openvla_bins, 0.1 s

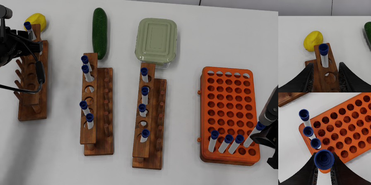R 235 82 637, -41 19 89, 55 -73 41, 11. L -274 -134 765, 9 -41 91, 99 9 -6, 29. Camera 739, 0 -49 -87

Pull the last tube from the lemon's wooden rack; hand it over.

128 129 129 128 128 128 0 128 127 130 127 128 128 75
